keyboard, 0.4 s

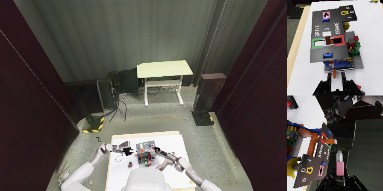R 53 1129 459, -72 36 59, -22 -93 29, 15. L -147 1215 475, 73 67 13, 13 5 -99, 21. Camera 1386, -2 71 71, 100 3 0

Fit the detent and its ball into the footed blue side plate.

R> a2 r3 w20 i27 q8 l11 x15 L> x1
